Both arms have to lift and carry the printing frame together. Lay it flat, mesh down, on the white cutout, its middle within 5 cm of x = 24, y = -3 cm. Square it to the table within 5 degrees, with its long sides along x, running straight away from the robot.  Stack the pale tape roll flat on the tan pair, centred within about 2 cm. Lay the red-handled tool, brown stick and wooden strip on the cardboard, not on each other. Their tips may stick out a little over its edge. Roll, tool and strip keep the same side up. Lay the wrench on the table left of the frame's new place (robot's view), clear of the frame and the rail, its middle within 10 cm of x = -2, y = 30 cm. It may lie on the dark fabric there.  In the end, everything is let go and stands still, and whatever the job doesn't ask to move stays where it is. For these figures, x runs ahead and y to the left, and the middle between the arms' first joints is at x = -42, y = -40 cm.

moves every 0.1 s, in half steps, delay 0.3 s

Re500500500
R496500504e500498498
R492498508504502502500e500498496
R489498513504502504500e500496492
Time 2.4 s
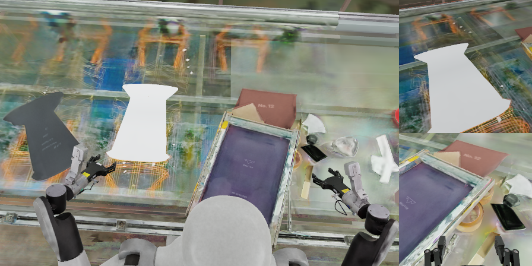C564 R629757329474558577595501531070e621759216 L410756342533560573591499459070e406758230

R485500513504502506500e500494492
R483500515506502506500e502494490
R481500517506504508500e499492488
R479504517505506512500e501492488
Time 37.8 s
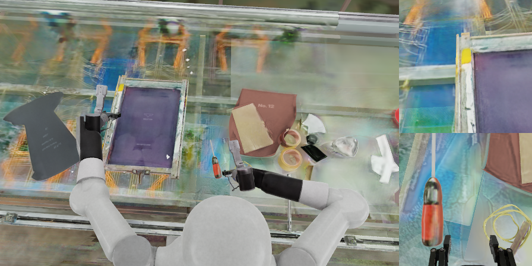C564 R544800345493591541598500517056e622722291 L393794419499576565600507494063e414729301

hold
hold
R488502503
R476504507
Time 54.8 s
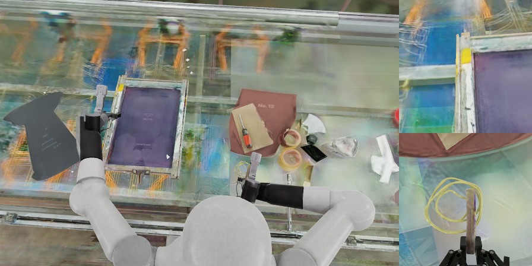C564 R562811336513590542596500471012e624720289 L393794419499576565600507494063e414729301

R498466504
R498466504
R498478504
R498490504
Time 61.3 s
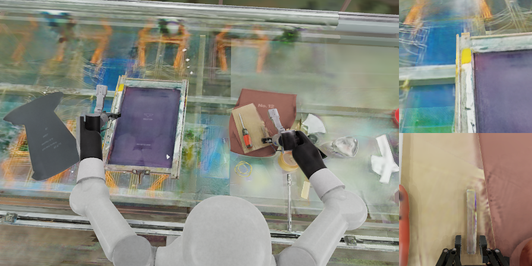C564 R593811391490589544598500521027e622725291 L393794419499576565600507494063e414729301

R504504496
R504492496
R504480496
R502470500
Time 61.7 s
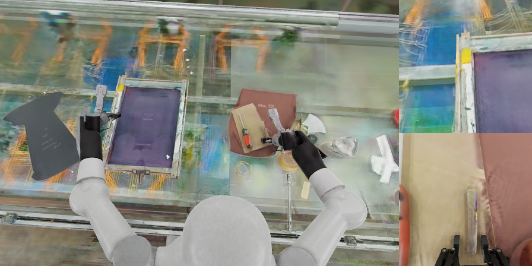C564 R593811391490590543598500521030e622725291 L393794419499576565600507494063e414729301

R500462506
R498458508
R498462506
R496462506
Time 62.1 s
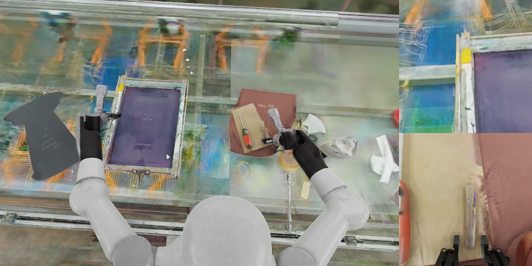C564 R593808389491590542598499521030e622724290 L393794419499576565600507494063e414729301

R498462506
R498460508
R498460506
R498460506
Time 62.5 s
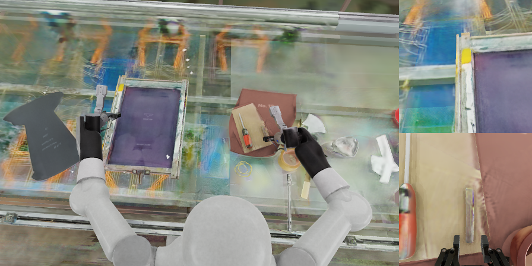C564 R593803389491590542598499521030e624722290 L393794419499576565600507494063e414729301

R498462506e504474500
R498474506e502478500
R500484506
R498492504
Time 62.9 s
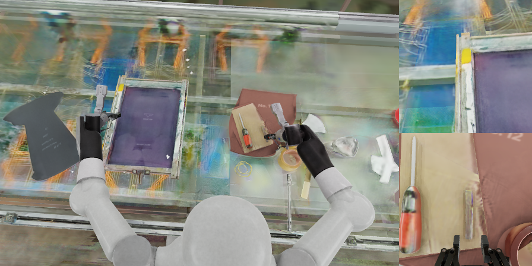C564 R593797389491590542598500521030e624719289 L393794419499576565600507494063e414729301

R498494504
R498494504
R498492504
R498494504
R500496502
hold
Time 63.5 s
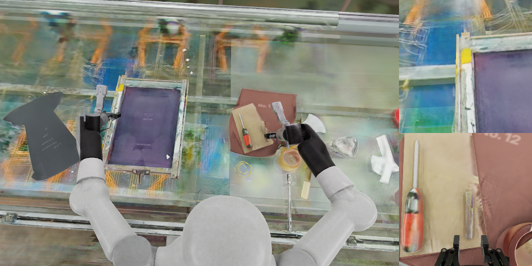C564 R593795390491590542598500521030e624717289 L393794419499576565600507494063e414729301

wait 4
R506500496e504498496
R525498483500502500500e515496483
R554498463498506496500e530490462
R579498440496512494500e543486444
R592498417496514496500e552484423
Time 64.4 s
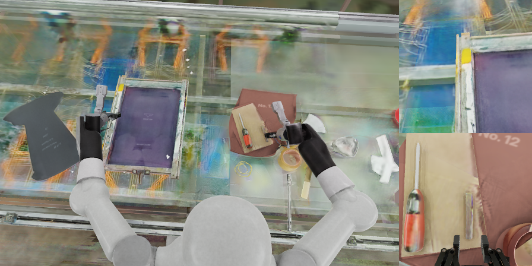C564 R595794389491590543598500521030e627716286 L393794419499576565600507494063e414729301

R597500397494516496500e557484403
R596502377492518498500e554486387
R581506362492518500500e548490373
R567510349492518504500e537494362
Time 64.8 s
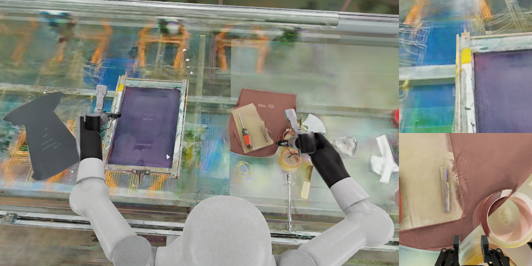C564 R609794376496591541599498514030e634714275 L393794419499576565600507494063e414729301

R542512344492518508500e525502359
R518512347493520510500e509508357
R497514352493518512500e495514364
R475512367495516514500e486522373
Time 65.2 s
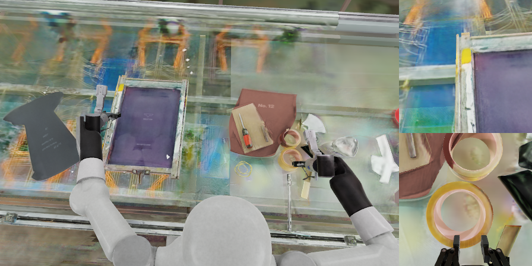C564 R623795349499593537600500502030e642713251 L393794419499576565600507494063e414729301

R458504390499514516500e476526387
R451500410499512516500e471524403
R454500426499510514500e472522423
R461500450500508510500e475518443
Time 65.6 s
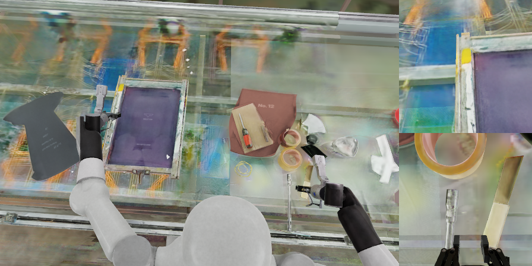C564 R621797321495594533599509490030e642716225 L393794419499576565600507494063e414729301

R476500469500504506500e484512467
R489500489e493506488
R498502496
hold
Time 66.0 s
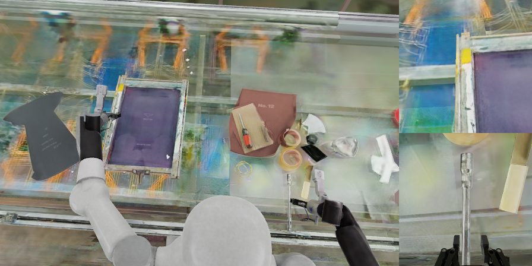C564 R612797308490594534597517484030e637719211 L393794419499576565600507494063e414729301

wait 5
R498510498
R496520498
R494522496
R496522496e509478514
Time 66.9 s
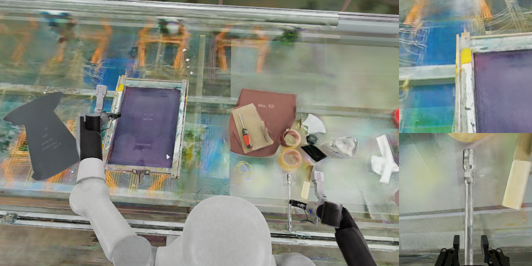C564 R612797307489593534597517483030e636720209 L393794419499576565600507494063e414729301

R496520496e509474516
R498520494
R500514496
R498512498
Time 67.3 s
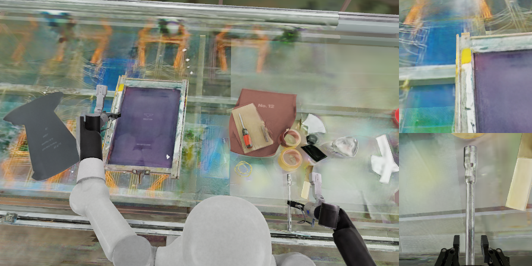C564 R611801307489593534597518483030e637718210 L393794419499576565600507494063e414729301

R498512498498498500500
R498514498
R500512498
R498510498e504486510
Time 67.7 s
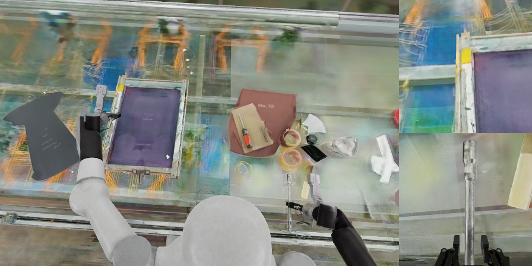C564 R610803307489593534597518484030e638716212 L393794419499576565600507494063e414729301

R498510498e504484510
R500512496
R500510498
R498510500
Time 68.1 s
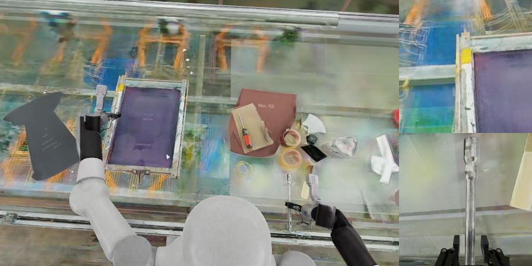C564 R610805306488594533597518484030e638715213 L393794419499576565600507494063e414729301

R498510500
R500510498
R500510498
R500510498
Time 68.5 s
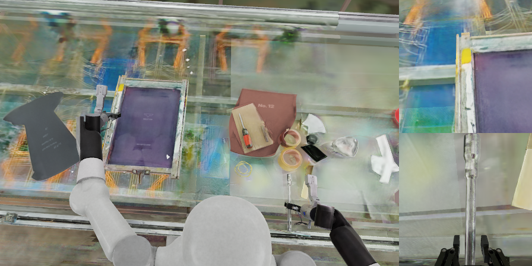C564 R609807306489594533597517484030e639714214 L393794419499576565600507494063e414729301

R498508498
R498506498e502488508
Re502488508
hold
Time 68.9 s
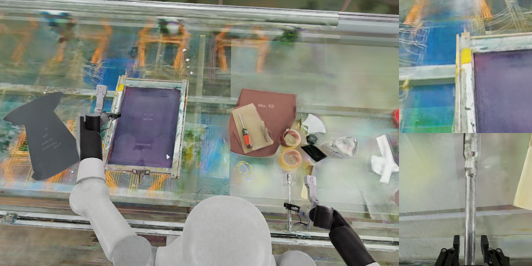C564 R609809306489594533597517484030e639714215 L393794419499576565600507494063e414729301

hold
hold
hold
hold
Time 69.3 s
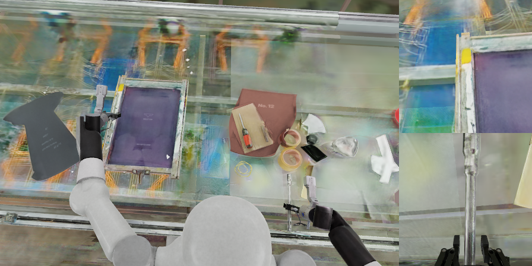C564 R609810305489594533597517484030e639713216 L393794419499576565600507494063e414729301

hold
R502500502500498500469
R502500502500498500469
R502500500500500500480
R500500500500500500487
R500500500500500500486
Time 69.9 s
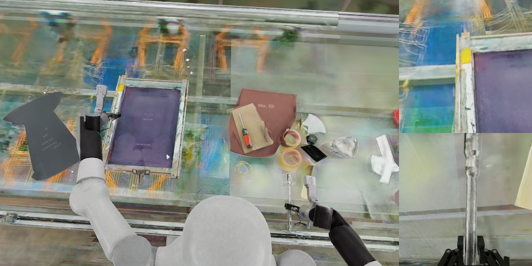C564 R609809306488594533597518485016e639713216 L393794419499576565600507494063e414729301

R500500500500500500486
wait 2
R500488500
R500476500
R500468504
R500466504
R500472504
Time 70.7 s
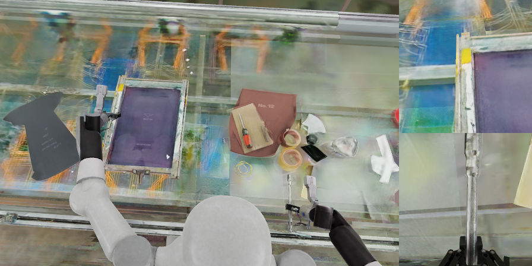C564 R609808305488594532597517485014e639713215 L393794419499576565600507494063e414729301

R500472506
R498468504
R498466506
R500466506
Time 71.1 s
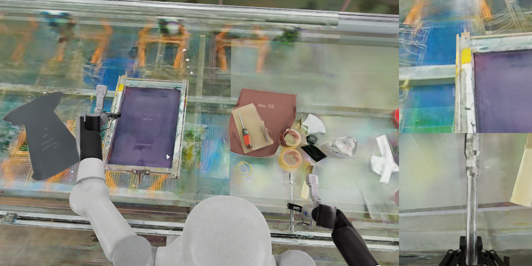C564 R609803305488594532597517485014e638713213 L393794419499576565600507494063e414729301

R500472504e498486494
R500484504e500486498
hold
hold
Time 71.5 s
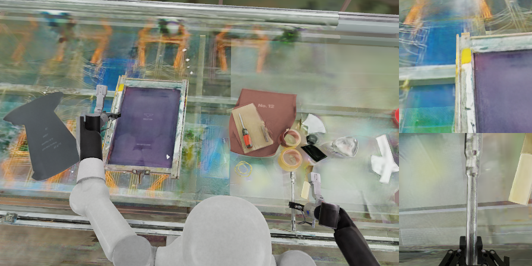C564 R609797306488594532597518485014e637713211 L393794419499576565600507494063e414729301

R498498502
R498498502
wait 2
R494498506502498500490e502500504
R479496521504490502490e509504520
R458492542506476504490e518506543
R437490559508466506490e523508569
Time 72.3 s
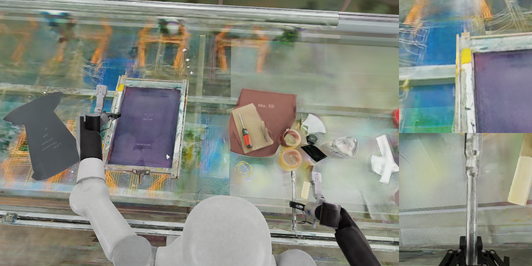C564 R609796306488594533597518485014e638712212 L393794419499576565600507494063e414729301

R417486570510458505490e526508589
R398482573510450505490e523506607
R381476570510442505490e516502623
R371472562508436506490e507498634
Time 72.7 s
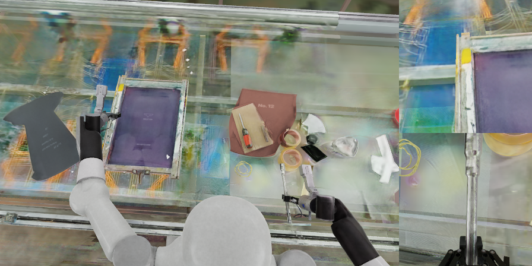C564 R599794315479591535598521504014e641713222 L393794419499576565600507494063e414729301

R364474547506434504490e493492641
R362474535506434500490e479482643
R367470523504434496490e463474642
R374472508502436492490e451470635
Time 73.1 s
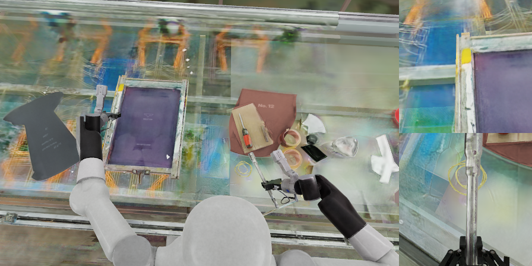C564 R575789327461588528586524545014e643713246 L393794419499576565600507494063e414729301

R386478496502440490490e440468623
R399482489501444488490e433466607
R415486482499450486490e431466594
R431488481499458486490e432466575
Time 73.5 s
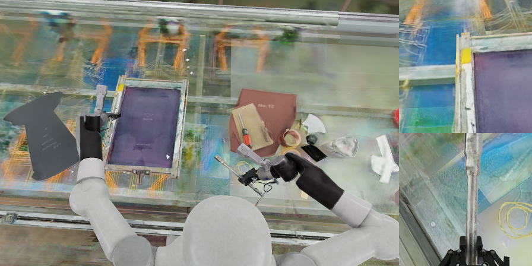C564 R548784330455589509558521579014e635708272 L393794419499576565600507494063e414729301

R447492485499466488490e441472557
R465494490500476490490e454478540
R480498495500488492490e471486523
R494500500e488494509
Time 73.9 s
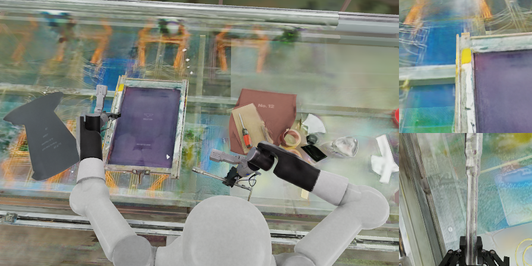C564 R532781326462592494530518594014e623702290 L393794419499576565600507494063e414729301

hold
hold
hold
hold
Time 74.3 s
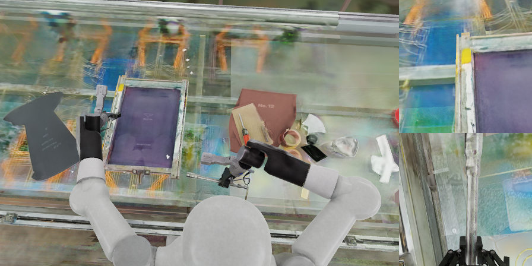C564 R528781325466594491523518596014e617700295 L393794419499576565600507494063e413729301

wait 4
L502498500e498500498
L512494503502506502500e494500496
L528488507504512502500e490500493
L544482508506518504500e487500489
L558478507508524504500e483500485
L574474504508530504500e481500483
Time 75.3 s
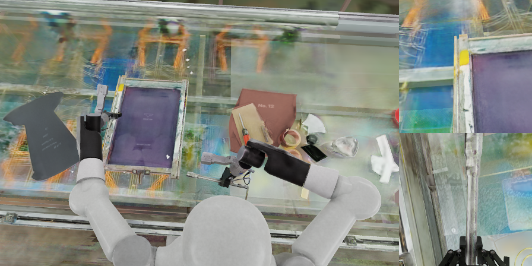C564 R528781325466594491523518596014e617699295 L395793419500575566599507491063e413729301

L586470498510534505500e479498479
L602466491512538505500e475498475
L609466479510542507500e475498473
L620466466510546507500e475496473
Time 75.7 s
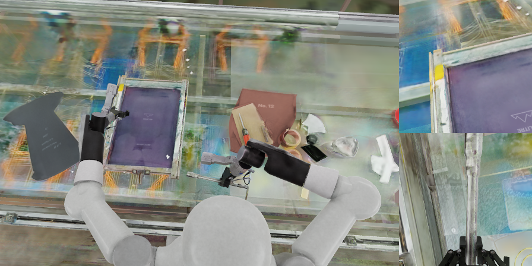C564 R528781325466594491523517596014e617699295 L408788421511571569596511474063e409729298

L628464454512548507500e472494469
L633468435512550507500e470494467
L638470417512552507500e472494465
L637474401512554507500e472492463
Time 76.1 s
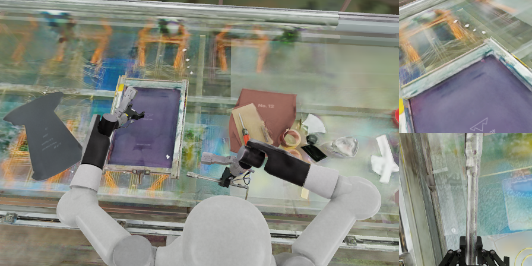C564 R528781325466594491523517596014e617700295 L432781416529566569583519447063e404728293

L633476387510554507500e474490465
L626480374508554508500e476490465
L619482362508552508500e476490465
L609484356508550506500e478488465
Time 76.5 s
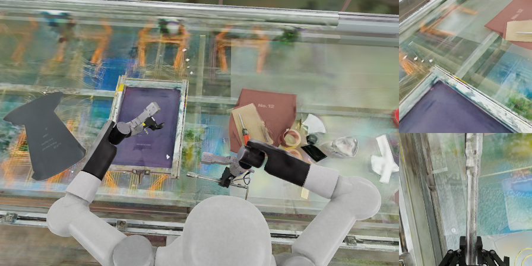C564 R528781325466594491523517596014e617700295 L460774399550563560557529423063e399726286

L599486353508550506500e480488465
L585490352508548506500e482488467
L573492354506544506500e484488469
L559494363504538506500e487490473
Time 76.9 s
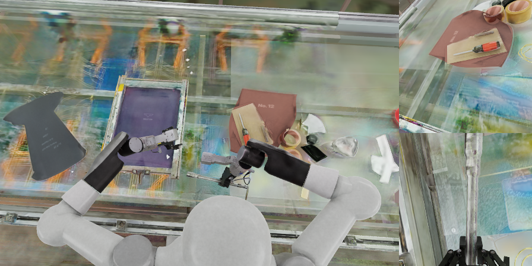C564 R528781325466594491523517596014e617700295 L483770371566562542523536410063e394724279

L548494377504534504500e489490477
L537494394504530502500e491490478
L528498413504524502500e493492482
L519500435502518502500e495496488
